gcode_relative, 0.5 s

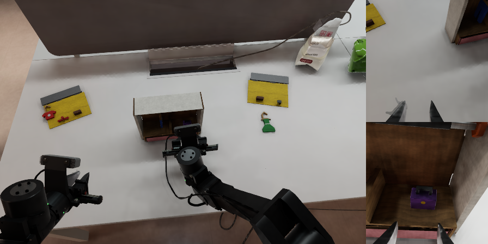R 522 -35 54, 94 5 -35, 5 -100 1, 38. L 362 246 171, 77 -17 -62, -21 -98 0, 22. Camera 164 0 748, 51 -3 -86, -6 -100 0

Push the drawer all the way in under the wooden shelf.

T1 G91 G1 X-1.0 Y54.4 Z1.0 A0.1 B-0.4 C0.1 S0.0
T2 G91 G1 X0.0 Y0.0 Z0.0 A0.0 B0.0 C0.0 S22.3
